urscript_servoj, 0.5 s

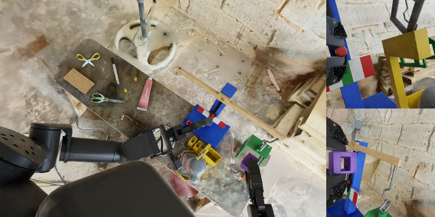R joints 40 -35 -2 -130 -100 13 3, 359 -152 336, 81 55 -19, -2 -30 -95, 40. L joints -10 31 -60 -87 -72 24 16, 457 26 190, 85 -51 -12, 1 25 -97, 18. Camera 148 18 995, 29 21 -93, 58 -81 0
servoj([0.7038, -0.6173, -0.0387, -2.2684, -1.7489, 0.2241, 0.0523]) # right
rq_move(131) # right
servoj([-0.1688, 0.5443, -1.0484, -1.5190, -1.2505, 0.4112, 0.2774]) # left
rq_move(200) # left

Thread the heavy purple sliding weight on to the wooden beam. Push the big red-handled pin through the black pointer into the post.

rq_move(255) # right
servoj([-0.1840, 0.5362, -1.0447, -1.5028, -1.2410, 0.4004, 0.2758]) # left
rq_move(255) # left
